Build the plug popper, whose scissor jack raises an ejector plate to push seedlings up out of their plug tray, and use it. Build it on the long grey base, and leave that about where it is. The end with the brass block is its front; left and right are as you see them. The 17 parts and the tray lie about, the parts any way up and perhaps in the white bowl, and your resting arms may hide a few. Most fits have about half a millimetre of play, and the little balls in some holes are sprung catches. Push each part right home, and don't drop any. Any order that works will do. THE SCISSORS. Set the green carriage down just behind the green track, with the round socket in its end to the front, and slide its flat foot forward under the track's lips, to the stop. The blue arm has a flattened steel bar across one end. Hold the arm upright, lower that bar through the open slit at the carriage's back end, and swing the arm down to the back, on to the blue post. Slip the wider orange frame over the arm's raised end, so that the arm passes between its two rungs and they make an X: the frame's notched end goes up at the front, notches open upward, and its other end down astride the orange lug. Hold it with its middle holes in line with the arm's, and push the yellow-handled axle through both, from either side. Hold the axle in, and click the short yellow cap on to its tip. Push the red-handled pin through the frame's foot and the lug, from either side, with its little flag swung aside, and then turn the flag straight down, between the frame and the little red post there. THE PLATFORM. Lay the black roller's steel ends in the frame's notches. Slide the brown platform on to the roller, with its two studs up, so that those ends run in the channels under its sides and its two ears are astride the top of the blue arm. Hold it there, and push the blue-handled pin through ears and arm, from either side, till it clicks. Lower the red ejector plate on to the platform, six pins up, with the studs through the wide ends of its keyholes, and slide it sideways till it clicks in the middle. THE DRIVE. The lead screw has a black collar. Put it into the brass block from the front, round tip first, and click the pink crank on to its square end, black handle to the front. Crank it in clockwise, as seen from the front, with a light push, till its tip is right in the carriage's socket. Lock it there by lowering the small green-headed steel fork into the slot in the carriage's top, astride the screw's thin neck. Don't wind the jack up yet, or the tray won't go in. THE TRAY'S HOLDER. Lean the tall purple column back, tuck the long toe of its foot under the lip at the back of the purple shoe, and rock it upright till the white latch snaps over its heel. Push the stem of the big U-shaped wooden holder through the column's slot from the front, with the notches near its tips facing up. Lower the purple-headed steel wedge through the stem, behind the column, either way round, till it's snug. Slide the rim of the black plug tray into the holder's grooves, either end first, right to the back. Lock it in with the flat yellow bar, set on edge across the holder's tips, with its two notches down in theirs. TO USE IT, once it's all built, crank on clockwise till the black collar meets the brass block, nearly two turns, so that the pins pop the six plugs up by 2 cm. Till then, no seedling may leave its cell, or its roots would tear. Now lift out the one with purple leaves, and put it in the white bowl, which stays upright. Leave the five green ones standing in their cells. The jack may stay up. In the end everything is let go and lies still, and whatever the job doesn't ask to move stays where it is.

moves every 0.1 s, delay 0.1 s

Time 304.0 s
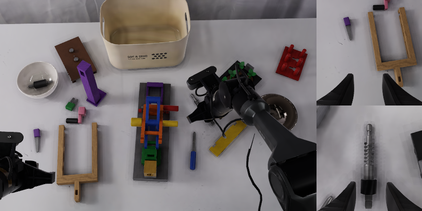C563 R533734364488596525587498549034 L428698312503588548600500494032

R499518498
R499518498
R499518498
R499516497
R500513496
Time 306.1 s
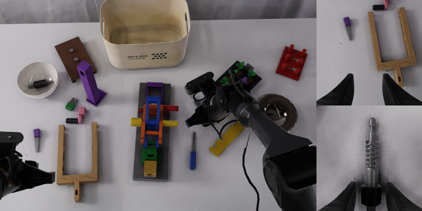C563 R533740364488596524587499549028 L428698312503588548600500494032

R500500500500500500479
R500500500500500500479
R500500500500500500479
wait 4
R498485499 L503500507499505503523
R496470498 L505499514498511505523
R496464498500501500490 L505498517498513506512
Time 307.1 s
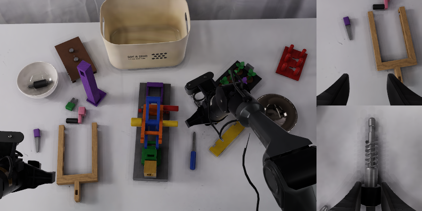C563 R533740364488597523587499550022 L428699313503588547600501492048

R487459494502503501490 L505497518499515506500
R478460490504505501490 L507498518499515505500
R472462484504505501490 L508499518498516505500
R480473488503504501490 L506499513498511504500
R482475485503504501490 L506500513498511504500
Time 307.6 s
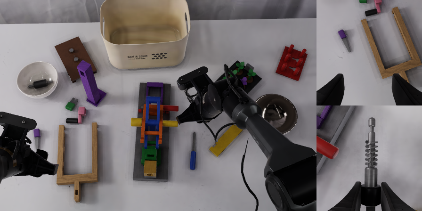C563 R525727360487596525589500546022 L429699320505590544596508473054

R482475481503505501490 L507500514498512504500
R478471478503507502490 L508501517498515505500
R482476484503505502490 L507500512499512503500
R482476482503505502490 L507501512499512503500
R482477478502506502490 L508502514499513503500
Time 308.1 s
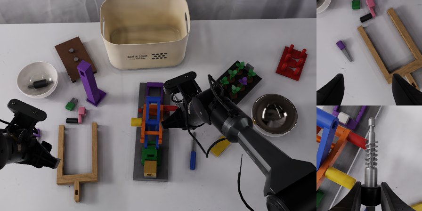C563 R516720352486595529591501541022 L431700326506591541590512459054

R479474473502507502490 L508503518499515504500
R485478480502505502490 L507501513499511503500
R485481478502506502490 L507502513499512503500
R485483474502507502490 L508503514499513503500
R481482468502509502490 L509505517498516503500
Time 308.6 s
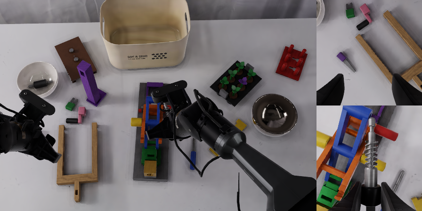C563 R509714343485594531594504535022 L432701332508592538582515445054

R486484477502506502490 L508503512499512502500
R487487475501506502490 L508504512499512502500
R488490472500507501490 L508505513499513503500
R485492465500509501490 L509506517499515503500
R489492474501507501490 L508504512499511502500
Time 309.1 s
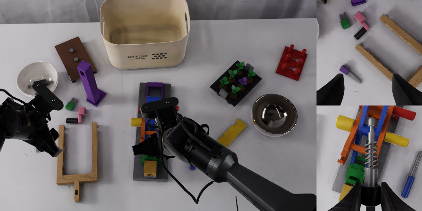C563 R501711330485594532596506526022 L434704339511593535570517431054

R491496474500508500490 L508505511499512502500
R492500472500509499490 L509506513499513502500
R490504465500510499490 L510508516499516503500
R493502474500507499490 L508506511499512502500
R496504475501508499490 L508506510499512502500
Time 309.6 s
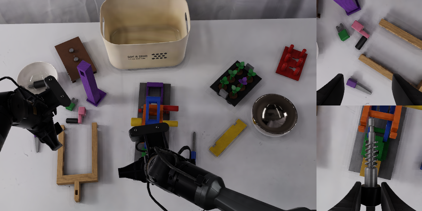C563 R496713316488594531598507516022 L435708345513594531557519420054

R497507474501508498490 L509508512499513502500
R496512468501510497490 L510510515499515502500
R497507477501507497490 L509507510499512501500
R500511477501508496490 L509508510499512501500
R502516475502508495490 L509509511499514501500
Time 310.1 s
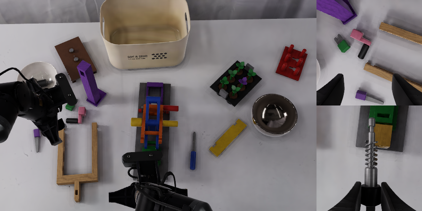C563 R492717304492594532600506508022 L437712350515595528542519412054

R503521470502510494490 L510511514500515502500
R503515477502507494490 L509508509500512501500
R504518491503505496490 L509509510500513501500
R505520502503503496490 L509510511500514501500
R504522506503503497490 L509511512500514501500
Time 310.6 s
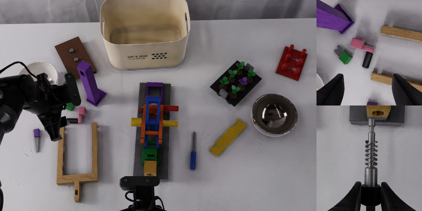C563 R493725294500594533600500499022 L439717355517595525527520406054

R501518506502502499490 L508509508499512501500
R500509505 L508508507499510501500
R500502504 L508507506499510500500
R501499505 L508506505500509500500
R501498504 L508506504500508500500
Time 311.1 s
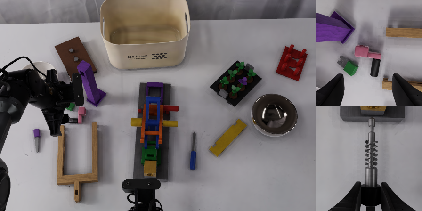C563 R493731295502594533600499498022 L440722359519596523512520403054

R501498504 L507505505500507500500
R501499503 L507504505500507500500
R501499503 L507504505500507500500
R501499503 L506502503500506500500
R501499503 L506500501499504499500
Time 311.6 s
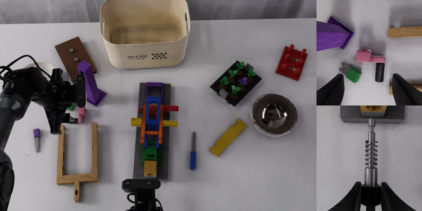C563 R493731295502594534600499498022 L441725362520596521504521402054

R501499503 L505499499
R501499502 L505498499
R501499502 L505498499
L504498499
L504498499
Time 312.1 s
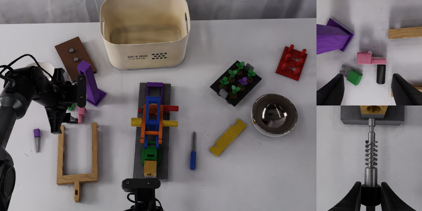C563 R493731296502594535600499498022 L441725362520596521502521402054

L504497499
L504497499
L504497498
L504498498
L504498498
L504498498
L504498498
R500500505 L504498498
R501500509 L503498499
R501500513 L503498499
R500499513 L502498500
R498499512501499500490 L501499501
R498499508 L501498501
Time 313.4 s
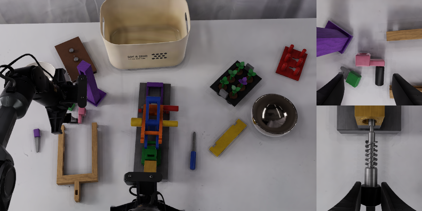C563 R494731300503594535600499496022 L442725362521596520502520402054

R498499507 L501498501
R498499507
R498499509
R498499509
R498499506
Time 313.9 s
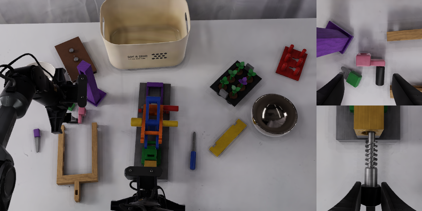C563 R495731303503594535600498496022 L442725362521596520502520402054

R498499503
R497499501
R497499500
R497499500
R497499500
R497499500
R497499500
R498499500
hold
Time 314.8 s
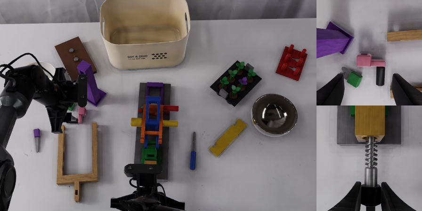C563 R494731304503593535600498496022 L442724362521596520501520402054

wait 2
R498499500
R497499501
R498499503
R500500504
R501500507
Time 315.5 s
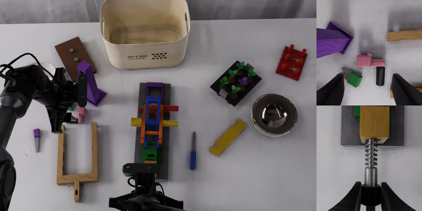C563 R493731304502593536600499497022 L442724362521596520501520402054

R502500508
R502500511
R502500511
R502499511
R503499511
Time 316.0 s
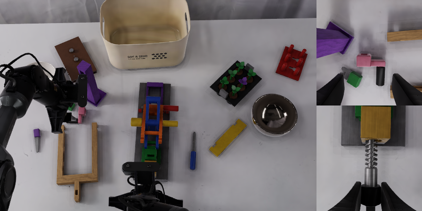C563 R493731304502594534600498497022 L442724362521596520501520402054

R503499511
R503499511
R503499511
R503499511
R503499511
R503499511
R503499511
R503499511
R503499511
R503499511
R503499511
R502500507
R502500504
R502500501
R502500501
R502500501
R502500501
R502500501
R502500501
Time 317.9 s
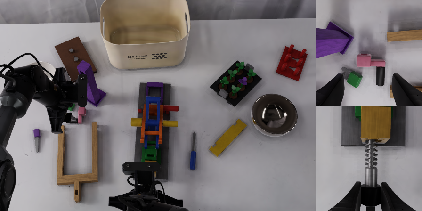C563 R493731304502594534600498497022 L442724362521596520501520402054

R502499501
R502499501
R502499501
R502499501
R502499501
R502499501
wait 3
R501500498
R500500495
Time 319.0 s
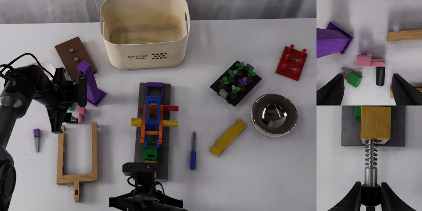C563 R493731304502594535600499498022 L442724362521596520501520402054

R500500492501500500490
R500500489
R499500487501500500490
R497501485
R497501487
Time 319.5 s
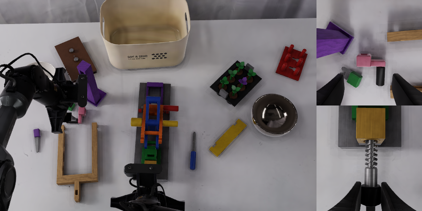C563 R494731304503593538600499496022 L442724362521596520501520402054

R497501488
R497501489
R497501490
R497501490
R497501490
R497501490
R497501490
R497501491
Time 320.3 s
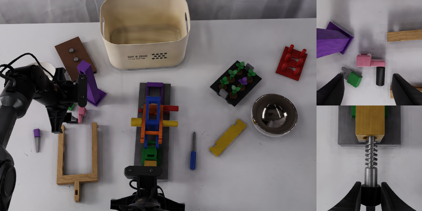C563 R494731303502592538600499496022 L442724362521596520501520402054

R498501493
R500501496
R500501497
R501501498
R501501498
R501501497
R501501498
R501501498
R500501498
R500501498
R500501498
R500501498
R500501498
R500500498
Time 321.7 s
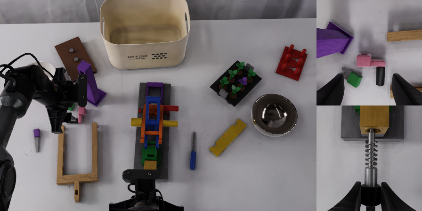C563 R493731302502593538600499498022 L442724362521596520501520402054

hold
hold
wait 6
R500500504
R500500507
R500500509
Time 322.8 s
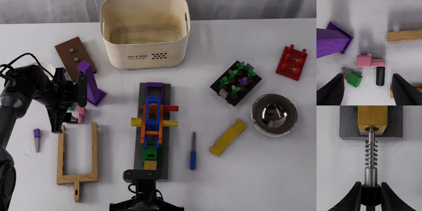C563 R494731301502593537600499497022 L442724362521596520501520402054

R500501511
R500501512
R501502512
R500503510
R500503507
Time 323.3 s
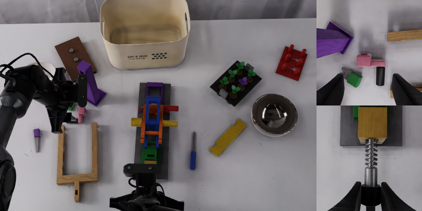C563 R494730304502593537600499497022 L442724362521596520501520402054

R499503506
R499503506
R499502506
R500502506
R499502505
R499502505
R499502505
R499502505
R499502505
R499502504
R500501503
hold
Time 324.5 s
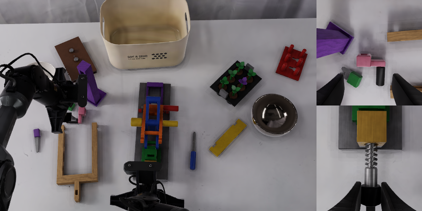C563 R494731306503593536600498496022 L442724362521596520501520402054

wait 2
R500501504
R500500507
R500500509
R500500508
R500500505
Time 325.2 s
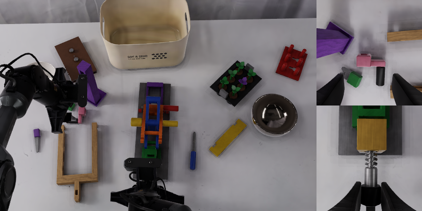C563 R494731308503593537600498496022 L442724362521596520501520402054

R499500502
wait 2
R499500503
R500500506
R500500508
R500500506
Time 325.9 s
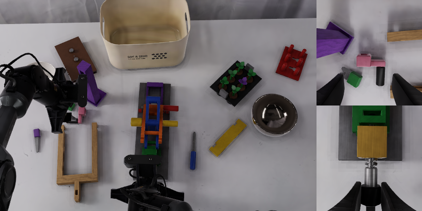C563 R494731310503593537600498497022 L442724362521596520501520402054

R500500504
hold
hold
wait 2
R499500501500500501514
R499500501500500501512
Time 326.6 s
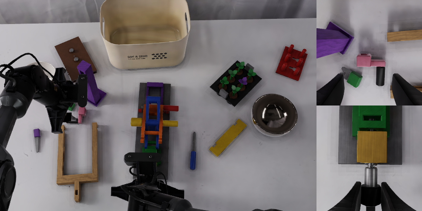C563 R494731311503593537600498497022 L442724362521596520501520402054

R499500501500500501510
hold
R500501498
R500501497
R501501497
R501501498
R501501497
R501501497
R501501498
R501501498
R501501497
R501501498
R501501498
R501501497
R501501497
R501501498
R501501497
R501501497 L502512501
R501501497 L503521502
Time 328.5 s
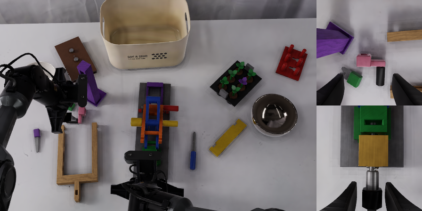C563 R494731312502593537600499497032 L442725362521596520501520402054

R501501498 L504527502
R501501497 L503526502
R501501498 L502522502
R501501498 L502518502
R501501498 L502515502
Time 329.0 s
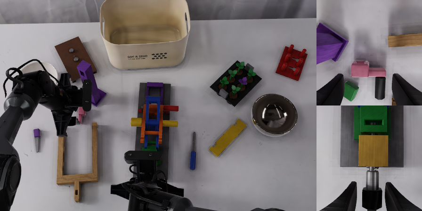C563 R494731312502593537600499497032 L444733363521596519501519402054

R501501498 L501513501
R501501498 L501513501
R501501498 L501513500
R501501498 L501513500
L501510500
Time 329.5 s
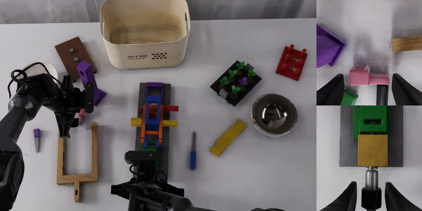C563 R494731312502593537600499497032 L444737364521596519501519402054

L500507500
L499505499
L499504499
L499503499
L499503499
L499503499
L499503499
L499503499
L499504499
L499503499
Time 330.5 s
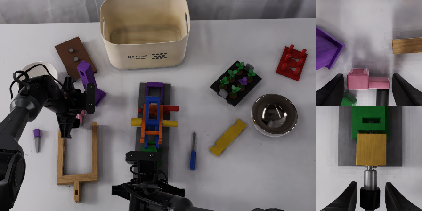C563 R494731311502593537600499497032 L445738364521596519501519402055

L500502499
hold
hold
hold
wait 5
L500500500500500500460
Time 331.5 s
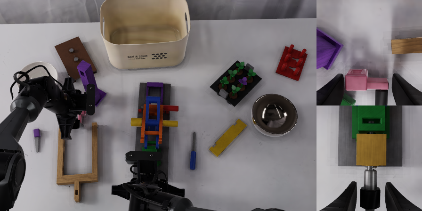C563 R494731311502593537600499497032 L444739363521596519501519402055

L500501500500501500460
L500500500500501500460
L500500500500500500460
L499500500500500500460
hold
